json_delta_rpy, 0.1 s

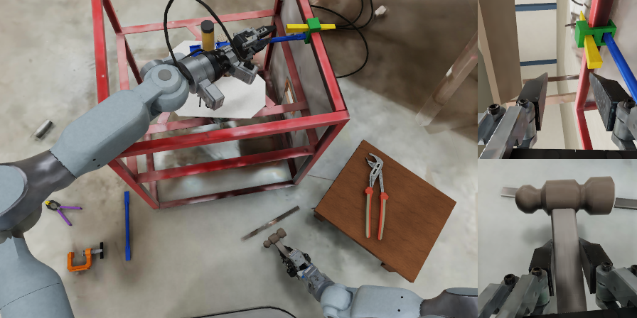R 221 -252 77, 60 30 -74, 51 -86 7, 23. L 694 -210 657, 49 -86 -12, -2 12 -99, 39. Camera 170 -26 1297, 32 -9 -94, -14 -99 5

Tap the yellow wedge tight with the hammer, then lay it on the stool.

{"right": {"position": {"x": 12.8, "y": 12.6, "z": 14.1}, "rotation": {"roll": -1.4, "pitch": -1.2, "yaw": 4.2}, "grip": 0.00}, "left": {"position": {"x": -21.7, "y": 16.0, "z": 2.2}, "rotation": {"roll": 0.8, "pitch": 0.8, "yaw": -1.7}, "grip": 0.39}}
